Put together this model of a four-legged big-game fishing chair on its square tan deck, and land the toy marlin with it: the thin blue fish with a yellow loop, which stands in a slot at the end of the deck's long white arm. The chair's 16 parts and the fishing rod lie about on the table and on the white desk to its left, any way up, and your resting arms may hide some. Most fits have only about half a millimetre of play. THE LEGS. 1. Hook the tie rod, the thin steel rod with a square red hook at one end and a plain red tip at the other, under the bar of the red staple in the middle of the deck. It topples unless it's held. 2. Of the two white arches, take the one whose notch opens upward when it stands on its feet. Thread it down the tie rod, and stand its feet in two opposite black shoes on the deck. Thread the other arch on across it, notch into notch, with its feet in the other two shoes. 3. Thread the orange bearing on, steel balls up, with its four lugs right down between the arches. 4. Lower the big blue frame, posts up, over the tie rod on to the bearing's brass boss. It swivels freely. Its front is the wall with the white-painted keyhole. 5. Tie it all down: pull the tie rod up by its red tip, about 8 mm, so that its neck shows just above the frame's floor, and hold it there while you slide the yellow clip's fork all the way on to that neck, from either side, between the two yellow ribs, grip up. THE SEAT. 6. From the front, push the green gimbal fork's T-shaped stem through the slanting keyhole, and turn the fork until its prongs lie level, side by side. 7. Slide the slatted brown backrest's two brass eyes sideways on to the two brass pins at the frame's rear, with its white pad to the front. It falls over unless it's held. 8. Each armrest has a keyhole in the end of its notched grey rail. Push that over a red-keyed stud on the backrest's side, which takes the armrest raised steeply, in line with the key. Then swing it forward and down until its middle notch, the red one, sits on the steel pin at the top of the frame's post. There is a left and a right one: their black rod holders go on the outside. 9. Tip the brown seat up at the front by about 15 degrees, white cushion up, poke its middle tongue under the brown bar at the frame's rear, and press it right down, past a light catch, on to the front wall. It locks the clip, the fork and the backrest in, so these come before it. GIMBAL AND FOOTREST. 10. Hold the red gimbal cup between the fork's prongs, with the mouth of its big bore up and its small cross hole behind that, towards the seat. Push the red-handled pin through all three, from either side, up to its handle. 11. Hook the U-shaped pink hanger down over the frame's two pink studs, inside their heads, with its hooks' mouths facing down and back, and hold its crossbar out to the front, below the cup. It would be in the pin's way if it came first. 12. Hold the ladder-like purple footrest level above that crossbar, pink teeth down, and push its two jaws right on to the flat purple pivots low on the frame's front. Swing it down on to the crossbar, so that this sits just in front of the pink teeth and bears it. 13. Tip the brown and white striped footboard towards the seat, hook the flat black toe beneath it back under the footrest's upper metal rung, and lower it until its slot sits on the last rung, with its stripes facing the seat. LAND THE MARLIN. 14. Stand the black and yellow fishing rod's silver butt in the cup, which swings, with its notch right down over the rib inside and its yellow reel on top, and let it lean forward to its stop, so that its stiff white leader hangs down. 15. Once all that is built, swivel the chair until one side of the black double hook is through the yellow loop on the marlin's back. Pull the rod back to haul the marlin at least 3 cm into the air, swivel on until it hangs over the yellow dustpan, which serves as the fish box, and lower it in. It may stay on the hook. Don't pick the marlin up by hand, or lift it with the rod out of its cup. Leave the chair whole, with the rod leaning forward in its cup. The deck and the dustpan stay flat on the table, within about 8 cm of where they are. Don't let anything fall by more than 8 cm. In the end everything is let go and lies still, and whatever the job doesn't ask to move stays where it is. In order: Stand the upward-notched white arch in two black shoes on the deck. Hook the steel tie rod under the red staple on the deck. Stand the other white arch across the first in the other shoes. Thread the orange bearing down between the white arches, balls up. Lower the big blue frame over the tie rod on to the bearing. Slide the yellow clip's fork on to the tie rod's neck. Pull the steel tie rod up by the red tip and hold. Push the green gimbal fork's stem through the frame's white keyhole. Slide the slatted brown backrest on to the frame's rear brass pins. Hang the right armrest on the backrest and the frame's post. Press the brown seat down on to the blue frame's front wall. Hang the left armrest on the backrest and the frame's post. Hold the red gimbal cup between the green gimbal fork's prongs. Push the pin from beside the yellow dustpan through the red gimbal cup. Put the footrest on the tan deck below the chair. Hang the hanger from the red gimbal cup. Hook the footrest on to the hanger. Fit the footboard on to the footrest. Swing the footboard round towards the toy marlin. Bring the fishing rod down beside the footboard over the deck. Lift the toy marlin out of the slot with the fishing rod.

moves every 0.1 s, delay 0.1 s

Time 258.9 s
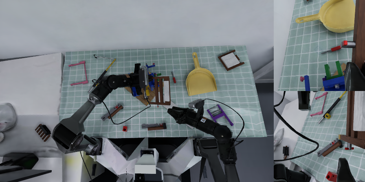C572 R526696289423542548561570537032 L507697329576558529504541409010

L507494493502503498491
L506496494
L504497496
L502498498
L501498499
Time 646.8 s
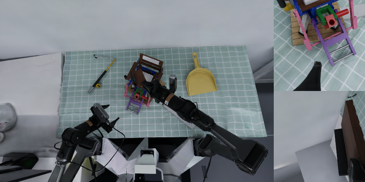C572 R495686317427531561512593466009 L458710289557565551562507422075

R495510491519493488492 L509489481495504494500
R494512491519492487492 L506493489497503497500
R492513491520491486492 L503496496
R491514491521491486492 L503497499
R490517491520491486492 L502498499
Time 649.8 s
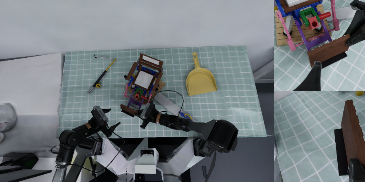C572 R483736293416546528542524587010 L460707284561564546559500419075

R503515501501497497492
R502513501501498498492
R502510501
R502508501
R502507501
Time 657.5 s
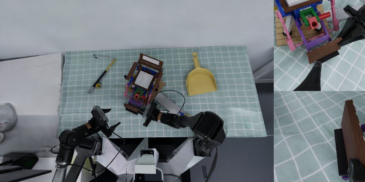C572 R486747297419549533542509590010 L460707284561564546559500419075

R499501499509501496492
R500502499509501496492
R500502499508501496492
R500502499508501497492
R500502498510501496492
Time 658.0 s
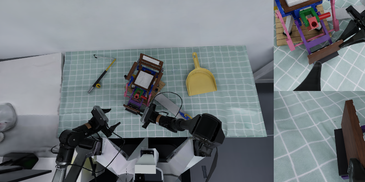C572 R486748296422550539542496591010 L460707284561564546559500419075

R499503498512501495492
R499504498514501495492
R498505498515501494492
R499504499511501496492
R500502500506500498492
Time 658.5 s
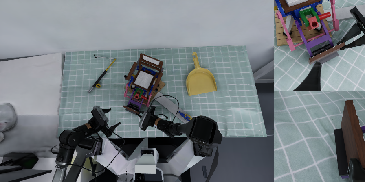C572 R485749295427549547541477588010 L460707284561564546559500419075

R500502501
R500502501
hold
hold
hold
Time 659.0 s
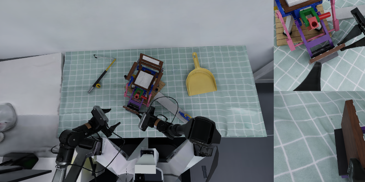C572 R485749295427548548541476588010 L460707284561564546559500419075

hold
hold
hold
hold
hold
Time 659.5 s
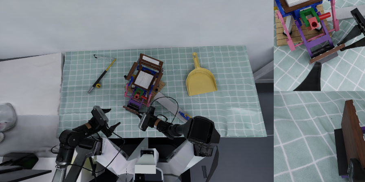C572 R485749295427548548541475588010 L460707284561564546559500419075

R500499501500501500514
R500500501500501500514
R500500501500501500511
hold
R499501498
R499501498
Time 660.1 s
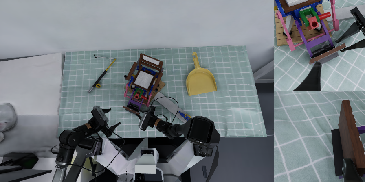C572 R485749296427547549542475587022 L460707284561564546559500419075

R502499494499499500500
R506498491499499501500
R509496490
R510492490
R508490492
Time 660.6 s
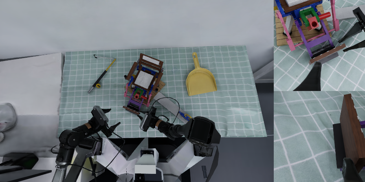C572 R487749294427549549542475587022 L460707284561564546559500419075

R507490493
R507491493
R507492493
R507493493
R506494494
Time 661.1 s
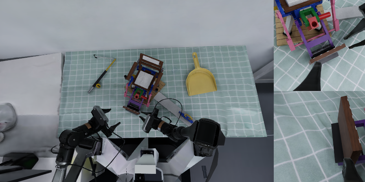C572 R491747292427548549543476587022 L460707284561564546559500419075

R503495496
R502497497
R501498497
R501498497
R501498497
R501499497
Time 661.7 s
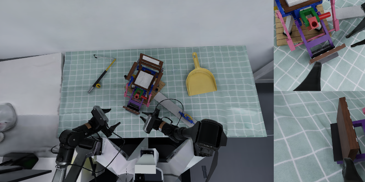C572 R491746292427547549543476587022 L460707284561564546559500419075

R501500498
hold
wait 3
R505490495499500502500
R511481490499500503500
R517464491499501509478
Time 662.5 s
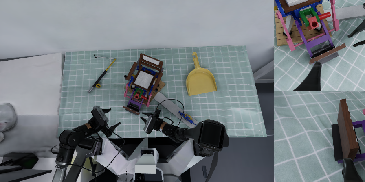C572 R492744290426546548542477588022 L460707284561564546559500419075

R521451495499502513478
R522444506497505517491
R522443514495508518500
R522454528491513514500
R520463536487515511500
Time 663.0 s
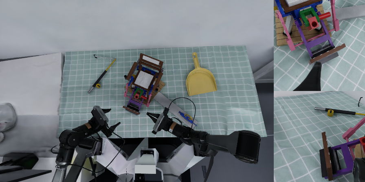C572 R502721292421531553553491584000 L460707284561564546559500419075

R518474541486516506500
R517480541486515503500
R513488531489511501500
R516492531489512499500
R519493534489513498500
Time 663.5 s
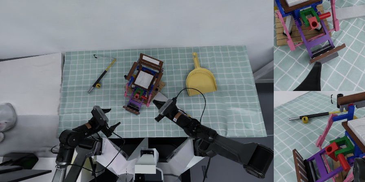C572 R509715306432539562569509571000 L460707284561564546559500419075

R517493529492511499500
R520495530491512499500
R524497531490514498500
R520498527491512498500
R523501527490513497500
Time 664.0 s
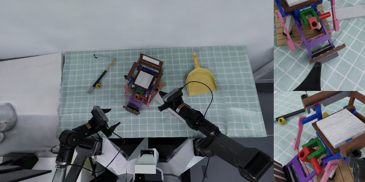C572 R517714316443548567580515558000 L460707284561564546559500419075

R527504529489514496500
R523503524490512497500
R526504524490513496500
R530505525489515496500
R526505522491513497500
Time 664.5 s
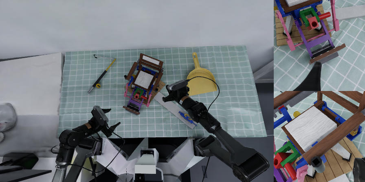C572 R527714324456559568589518542000 L460707284561564546559500419075

R529506522491514497500
R534507523489515496500
R528505519491513497500
R531507518490513497500
R535509519489515496500
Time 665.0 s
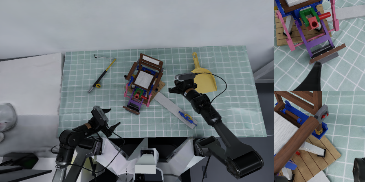C572 R540717331472570565596519520000 L460707284561564546559500419075

R529507517491512497500
R531510516490513497500
R535513517489514496500
R529511514491512497500
R530515514489513497500
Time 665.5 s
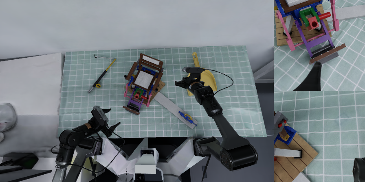C572 R551720336485579559599517502000 L460707284561564546559500419075

R532519515487514496500
R527516513489511497500
R526522513489510497500
R525528514487510497500
R523529514487509497500
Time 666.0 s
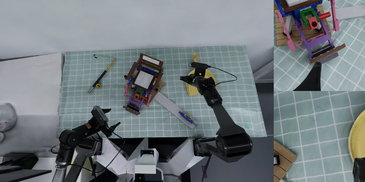C572 R561729340497589546598512484000 L460707284561564546559500419075

R519534512487507497500
R515538512488505497500
R512543512488504497500
R510544511489503497500
R508540509491503497500
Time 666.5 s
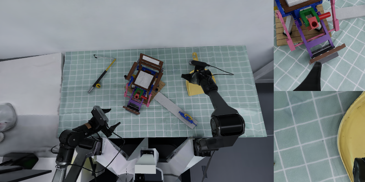C572 R565743343501595530597506477000 L460707284561564546559500419075

R507534508493502498500
R506527509495502499500
R505518510
R505514510
R505513509
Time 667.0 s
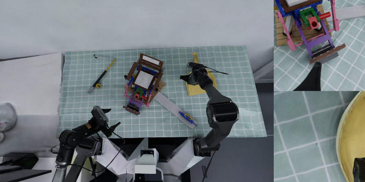C572 R567755343503598520597502475000 L460707284561564546559500419075

R505513509
R505512508500501499500
R505512506
R505512506
R504511507
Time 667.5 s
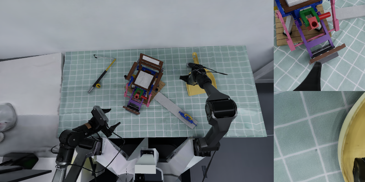C572 R567759344503598519597501475000 L460707284561564546559500419075

R504510507
R504507506
R504505505
R504504504
R504503504
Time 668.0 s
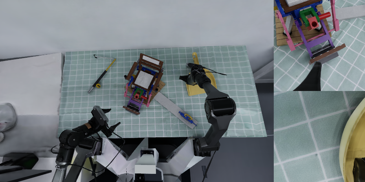C572 R567761345504598520597502475000 L460707284561564546559500419075

R504504504
R504502504
R503501504
R502499503
hold
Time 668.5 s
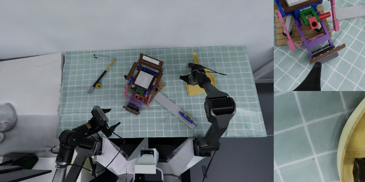C572 R568762346504598520597501475000 L460707284561564546559500419075

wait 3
R497500499
R494500499
R492500498
R490500498
R488500497
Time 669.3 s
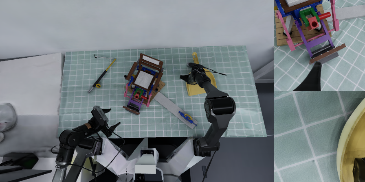C572 R567762346505598520596501473000 L460707284561564546559500419075

R486500497
R486500496
R486499496
R486500496
R486500495
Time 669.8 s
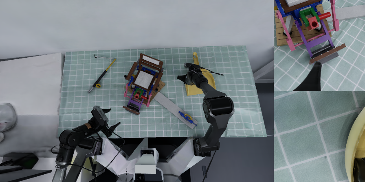C572 R563762346505598521596501473000 L460707284561564546559500419075

R486499495
R486499495
R486500494
R487500494
R495496495
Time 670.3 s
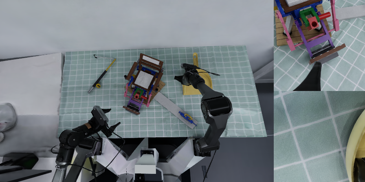C572 R559762346505598521596501473000 L460707284561564546559500419075

R503494496
R504484494
R502474492
R499466491
R498464490
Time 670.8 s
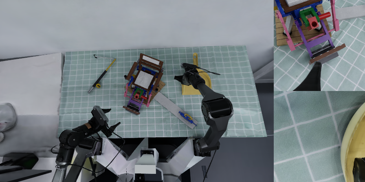C572 R559758345505598521597501474000 L460707284561564546559500419076

R498475492
R497485494
R497493495
R496495496
R496495496
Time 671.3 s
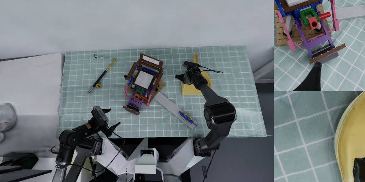C572 R560751343506598521596500473000 L460707284561564546559500419076

R496495496
R497496497
R498498498
hold
hold
